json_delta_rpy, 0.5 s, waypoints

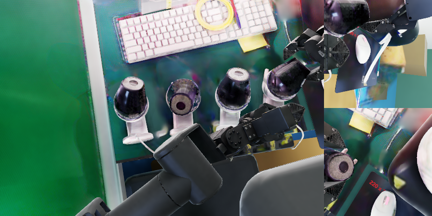R 325 -253 103, 2 3 -100, -83 -56 -3, 61. L 221 -223 100, 20 -89 -41, -98 -22 0, 0. Camera 153 116 832, 17 -3 -98, -16 -99 0

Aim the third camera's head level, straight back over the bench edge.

{"right": {"position": {"x": -0.9, "y": 1.3, "z": 0.1}, "rotation": {"roll": 0.5, "pitch": 0.1, "yaw": 0.2}, "grip": 0.72}, "left": {"position": {"x": -0.7, "y": -2.4, "z": 4.4}, "rotation": {"roll": -0.2, "pitch": -0.1, "yaw": -0.1}}}
